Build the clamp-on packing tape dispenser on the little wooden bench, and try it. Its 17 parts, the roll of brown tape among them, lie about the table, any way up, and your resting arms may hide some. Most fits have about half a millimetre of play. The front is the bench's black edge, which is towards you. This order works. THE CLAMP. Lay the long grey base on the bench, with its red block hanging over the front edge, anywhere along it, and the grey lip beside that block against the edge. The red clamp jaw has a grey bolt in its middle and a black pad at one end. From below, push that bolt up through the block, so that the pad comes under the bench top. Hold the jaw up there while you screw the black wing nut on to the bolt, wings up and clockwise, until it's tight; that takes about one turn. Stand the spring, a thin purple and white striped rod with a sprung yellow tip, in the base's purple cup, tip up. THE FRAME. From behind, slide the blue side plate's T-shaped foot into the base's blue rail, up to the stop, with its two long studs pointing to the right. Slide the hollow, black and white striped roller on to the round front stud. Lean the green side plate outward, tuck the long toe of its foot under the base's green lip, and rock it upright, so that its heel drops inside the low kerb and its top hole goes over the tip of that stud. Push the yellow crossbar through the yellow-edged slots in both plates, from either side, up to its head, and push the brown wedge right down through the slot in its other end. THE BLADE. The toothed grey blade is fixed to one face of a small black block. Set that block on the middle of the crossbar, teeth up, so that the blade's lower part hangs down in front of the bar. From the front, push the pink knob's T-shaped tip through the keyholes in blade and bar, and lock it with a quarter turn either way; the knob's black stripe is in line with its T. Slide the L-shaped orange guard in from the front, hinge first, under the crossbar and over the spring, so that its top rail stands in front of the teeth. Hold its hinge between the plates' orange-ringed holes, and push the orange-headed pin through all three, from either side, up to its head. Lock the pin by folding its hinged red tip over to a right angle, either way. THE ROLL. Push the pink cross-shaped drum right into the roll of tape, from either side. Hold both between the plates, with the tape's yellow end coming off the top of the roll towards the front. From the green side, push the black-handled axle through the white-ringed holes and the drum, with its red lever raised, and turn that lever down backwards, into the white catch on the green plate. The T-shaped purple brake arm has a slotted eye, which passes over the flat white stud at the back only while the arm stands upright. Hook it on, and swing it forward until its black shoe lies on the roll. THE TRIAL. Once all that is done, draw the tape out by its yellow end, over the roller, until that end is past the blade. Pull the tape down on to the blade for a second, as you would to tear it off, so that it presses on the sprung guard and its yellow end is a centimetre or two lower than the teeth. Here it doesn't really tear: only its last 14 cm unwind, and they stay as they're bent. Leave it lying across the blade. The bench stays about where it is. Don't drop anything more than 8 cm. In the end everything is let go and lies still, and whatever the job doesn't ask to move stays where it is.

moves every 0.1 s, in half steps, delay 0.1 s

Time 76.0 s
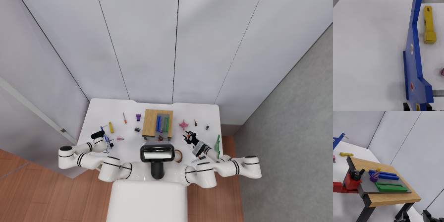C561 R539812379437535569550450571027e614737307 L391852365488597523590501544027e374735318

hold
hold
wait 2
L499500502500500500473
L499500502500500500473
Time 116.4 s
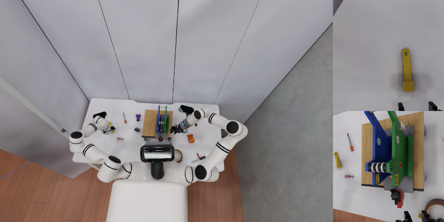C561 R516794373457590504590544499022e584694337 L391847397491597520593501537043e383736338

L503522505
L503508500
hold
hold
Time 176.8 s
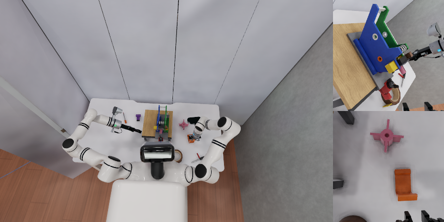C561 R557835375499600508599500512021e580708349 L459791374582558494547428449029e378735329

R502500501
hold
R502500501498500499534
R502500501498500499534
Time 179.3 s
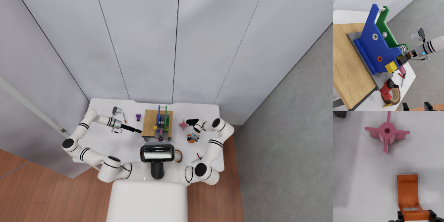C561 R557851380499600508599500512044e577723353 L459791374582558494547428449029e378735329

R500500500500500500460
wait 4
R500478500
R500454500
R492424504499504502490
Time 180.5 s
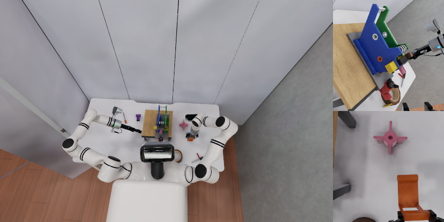C561 R545824375497600499600503497044e574706350 L459791374582558494547428449029e378735329

R401416469487522503490
R390428463490514502490
R386434459493508502490
R382442454498502499490
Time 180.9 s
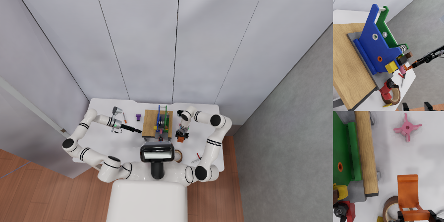C561 R526811368495600492599504484044e565699350 L459791374582558494547428449029e378735329

R380448454
R387458455504490495490
R397466464508488494490
R413476485509486495490
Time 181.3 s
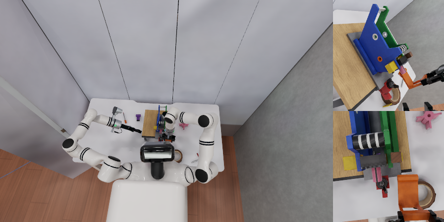C561 R502802360497600495599502487044e549694348 L459791374582558494547428449029e378735329

R430484506509486495490
R464492524507492495490
R488498529
R502502520
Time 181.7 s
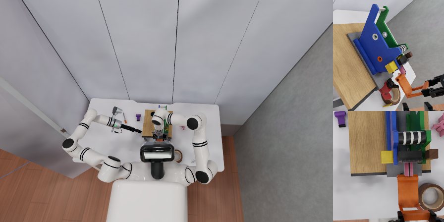C561 R493799364500600500600500493044e538694347 L459791374582558494547428449029e378735329

R502502507
hold
hold
hold
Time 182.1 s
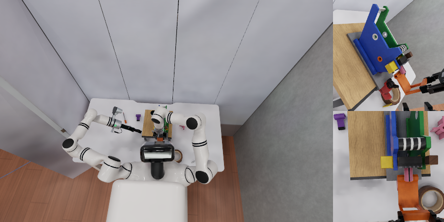C561 R494800365500600500600500493044e538695347 L459791374582558494547428449029e378735329

hold
R500502506
R501502511
R501502514
R500502516
R499500510
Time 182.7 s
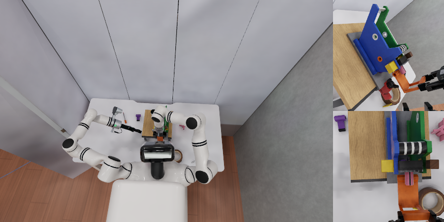C561 R493800368500600500600500493044e537696348 L459791374582558494547428449029e378735329

R500500506
R502500504
R502502504
R502502504
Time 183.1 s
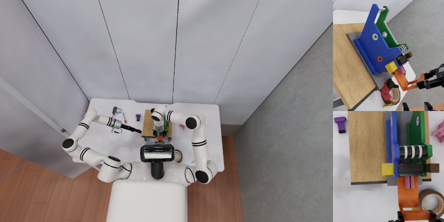C561 R494800368500600500600500493044e537697348 L459791374582558494547428449029e378735329

R501500508
R501500514
R501500508
R501502508
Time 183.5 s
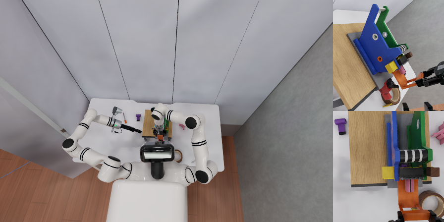C561 R494800370500600500600500493044e537698349 L459791374582558494547428449029e378735329

R503500513
R503500515
R501502514
R501502511
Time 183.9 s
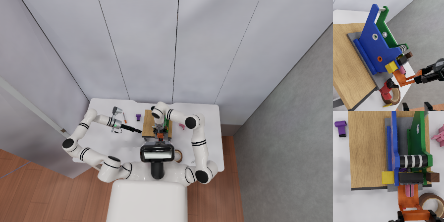C561 R494800373500600500600500493044e537699349 L459791374582558494547428449029e378735329

R501502511
R501500514
R503500515
R503500515
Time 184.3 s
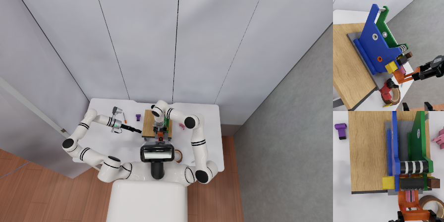C561 R494800376500600500600500493044e536700350 L459791374582558494547428449029e378735329

R502502510
R502502510
R501502514
R501502517
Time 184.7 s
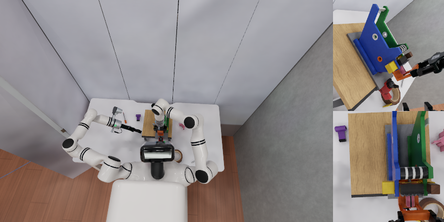C561 R494800378500600500600500493044e536701351 L459791374582558494547428449029e378735329

R503504513
R502502510
R502506510
R502510510
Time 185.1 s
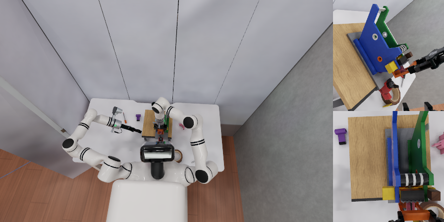C561 R494800381500600500600500493044e535703351 L459791374582558494547428449029e378735329

R502512510
R501512508
R502510507
R500504503
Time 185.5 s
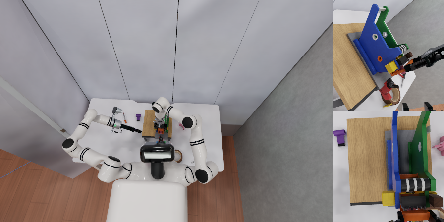C561 R495802382500600500600500493044e535705352 L459791374582558494547428449029e378735329

hold
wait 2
L495510506495490509500
L488520514492478519500
L472536524491468532500
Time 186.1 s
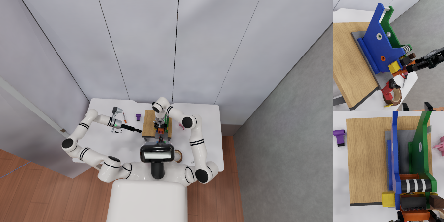C561 R495802382500600500600500493044e534705352 L458794376576565499559430460029e378730328

L462548533489460538500
L447560547493456546500
L440566559496456551500
L435568568504460551500
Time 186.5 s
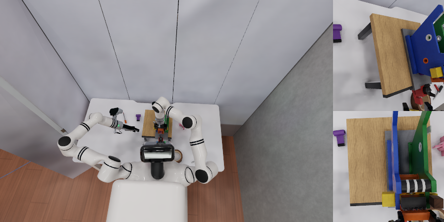C561 R495802382500600500600500493044e534705352 L448807383552585512585449489029e379722330

L441564573511466549500
L443566575515470544500
L450566578521476541500
L451574574520478535500
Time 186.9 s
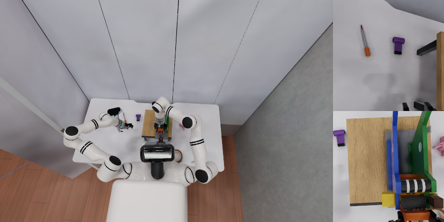C561 R495802382500600500600500493044e534705352 L431823397514595529597481516029e387719341

L454578574520480532500
L456580565517480527500
L468580554515484523500
L479576540508490512500
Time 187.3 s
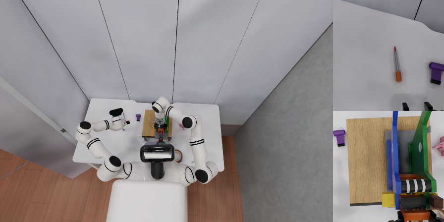C561 R495802382500600500600500493044e534705352 L420839412489590542595498531029e395731351

L490572528502496507500
L495556522e528538513
L504544514
L507520511
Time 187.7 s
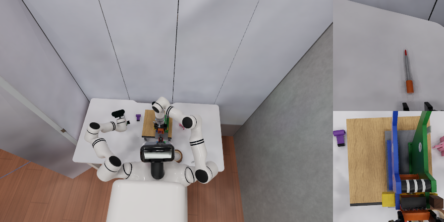C561 R495802382500600500600500493044e534705352 L418851417485589543594501533029e400741354

L504506501
hold
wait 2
L498514512
L494528523
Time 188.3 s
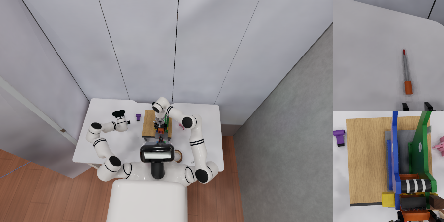C561 R495802382500600500600500493044e534705352 L418852418485589543595500532029e403743355

L491542529
L494550532
L498544522
L504536511
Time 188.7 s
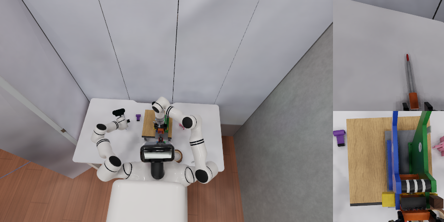C561 R495802382500600500600500493044e534705352 L415860425485589543595501532029e407749355

L502526507
L502518504
L502510501
L501504498
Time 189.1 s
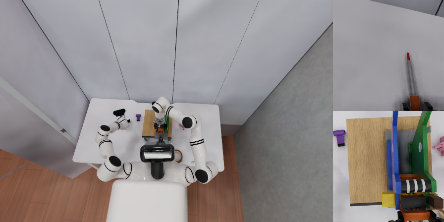C561 R495802382500600500600500493044e534705352 L415864426485589543595500532029e411753355

hold
hold
hold
L500502500501500498471
L500502500501500498471
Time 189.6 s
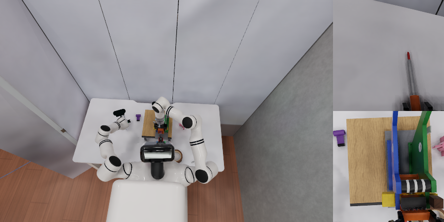C561 R495802382500600500600500493044e534705352 L415864426485589543595500533016e411753355

L501500498498500499484
L501500498498500499487
L498500499500498500486
L499500502500500500486
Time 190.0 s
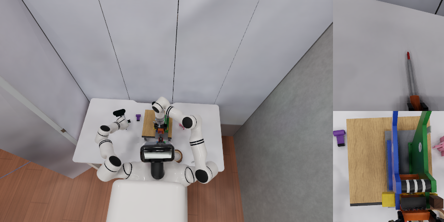C561 R495802382500600500600500493044e534705352 L415864426485589543594499533014e410754355

hold
hold
hold
hold
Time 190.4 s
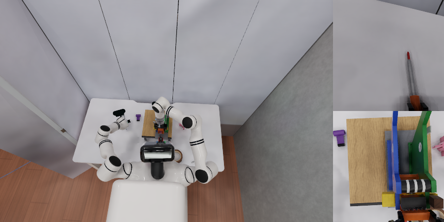C561 R495802382500600500600500493044e534705352 L415864426486589543595500532014e409752355

L500480500
L500458500
L499430502505510507490
L502412501508518509490
L516408493516546518490
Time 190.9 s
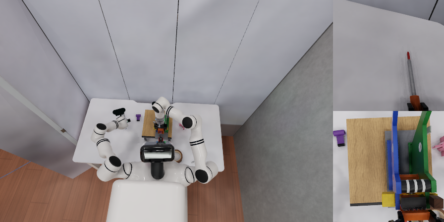C561 R495802382500600500600500493044e534705352 L418853424487589545596500526015e404745355

L526410485525568529490
L536424470527578530490
L534434466527578530490
L531444460526576532490
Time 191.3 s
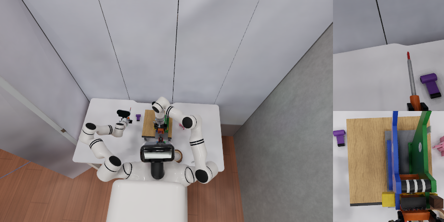C561 R495802382500600500600500493044e534705352 L429835419504575566592524468015e392735347

L535448459527576530490
L536450457527578530490
L534454453526578532490
L537456453527578530490
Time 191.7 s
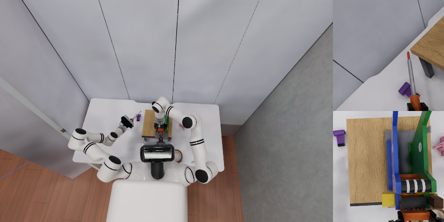C561 R495802382500600500600500493044e534705352 L437826411526565571558548434014e384731339

L540458452527578530490
L540468452522570529490
L542476459519562527490
L547484472515544520490
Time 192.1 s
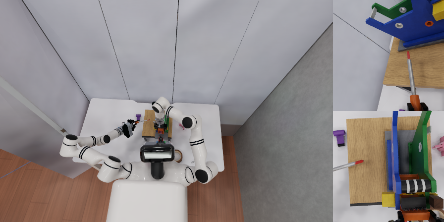C561 R495802382500600500600500493044e534705352 L449817403551560562509568427015e379728331

L546496479511530515490
L553488492507516504490e517494530
L543492499
L526494501
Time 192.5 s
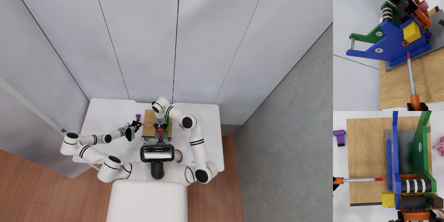C561 R495802382500600500600500493044e534705352 L457818399554561558495571429015e380727333

L513492503
L504498501
hold
hold
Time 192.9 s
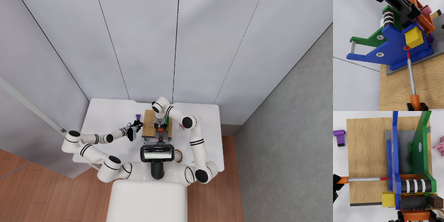C561 R495802382500600500600500493044e535705352 L458817400555561558495571430015e382726336

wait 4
R500500500502500501508 L506500500500498503508
L511500499499498504500
L515492504
L509492505
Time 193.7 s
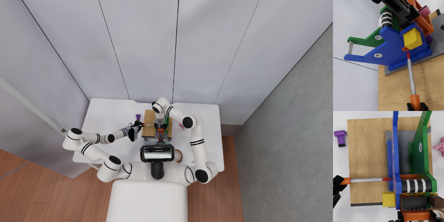C561 R494802382500600500600500493044e535705352 L460817400553562558495571430015e384725339

L504500498
L504500498
L506500500
L510500501
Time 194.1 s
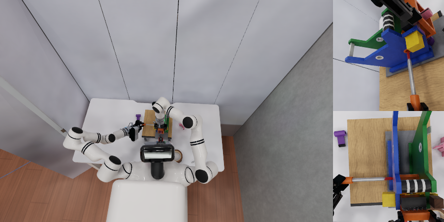C561 R495802382500600501600500493044e535705352 L460817400553562558495571430015e385724340

L514500499
L517498499
L516498500
L516498500
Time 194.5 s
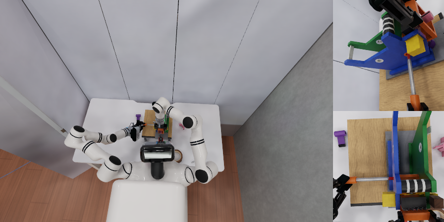C561 R495802382500600501600501493044e535705352 L463817399553562558495571430015e386724342

L517498499
L517498499
L517500499
L514500499
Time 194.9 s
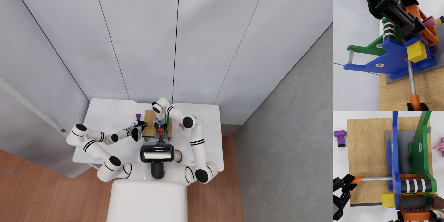C561 R495802382500600501600500493044e535705352 L466817399553562558495571430015e388724344

L514498499
L516498500
L517500499
L517500499
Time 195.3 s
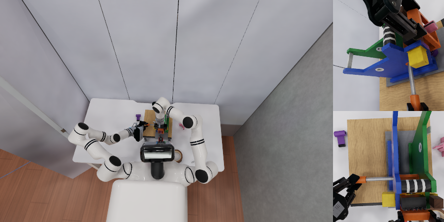C561 R495802382500600501600500493044e535705352 L469817399553562558495571430015e390724346

L514500499
L514498499
L517498499
L517498499
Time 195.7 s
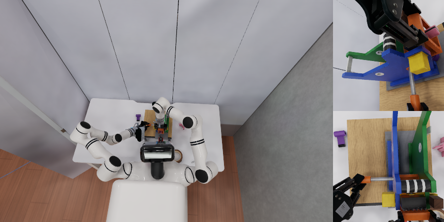C561 R495802382500600501600500493044e535705352 L471817399553562558495571430015e392725348

L517500499
L513500500
L508500499
hold
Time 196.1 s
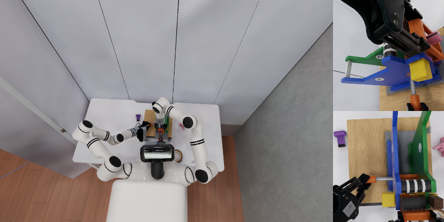C561 R495802382500600501600500493044e535705352 L473817399553562558495571430015e394725350

hold
hold
hold
R500500500500500500514 L506498500
R500500500500500500512 L511498499
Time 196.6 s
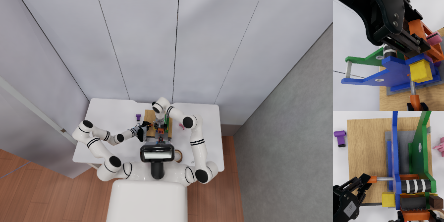C561 R495802382500600501600500493047e535705352 L474817399553562558495571429015e395725351

R500500500500500500508 L517500499
L518500500
L511498499
L511498499
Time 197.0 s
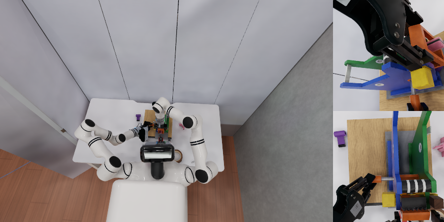C561 R495802382500600501600500493054e535705352 L477817398553562558495571429015e397726353

L514500499
L517500499
L517498499
L511498499
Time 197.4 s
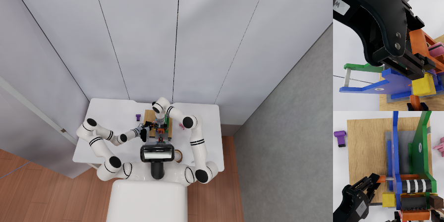C561 R495802382500600501600500493054e535705352 L479817398553562558495571429015e399726354

L511500499
L514500499
L517498499
L517498499
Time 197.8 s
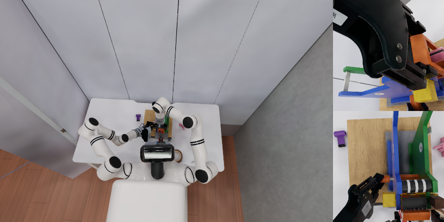C561 R495802382500600501600500493054e535705352 L481817398553562558495571429015e401727355

L511500499
L506500500
hold
hold
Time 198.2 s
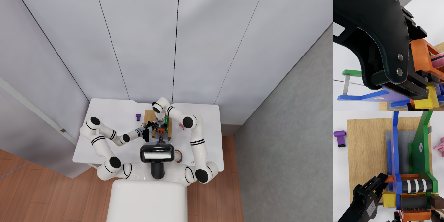C561 R495802382500600501600500493054e535704352 L483817398553562558495571429015e402727356

hold
R500484500
R500466500
R497460503
R497464503
R499480502
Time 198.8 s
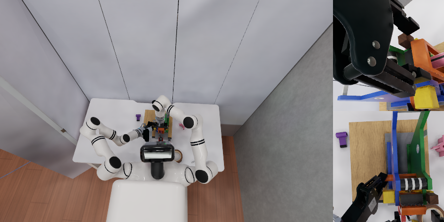C561 R495796382500600500600500493054e535702351 L483817398553562558495571429015e402727356

R499492502
hold
hold
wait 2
R506486502500500506460
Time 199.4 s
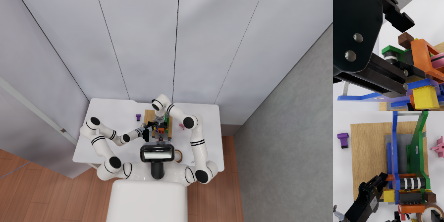C561 R495795382500600501600500493054e537701351 L483817398553562558495571430015e402727356

R512472505500500513460
R525470511501500524460
R535474514501502533479
R550480518503506539495
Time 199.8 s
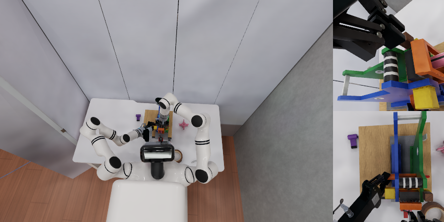C561 R498790383484599501599516495000e552698350 L483817398553562558495571430015e402727356

R556486521507506545500
R560498522511508546500
R559508520514510546500
R557524516519508542500
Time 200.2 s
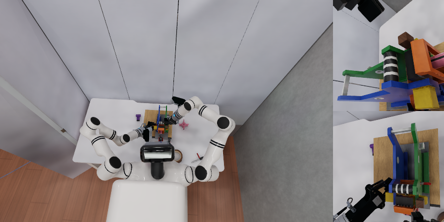C561 R506788386452587509587548498000e580701343 L483817398553562558495571430015e402727356

R552536515525508539500
R545548509531504534500
R537556505538502529500
R526566501543498526500
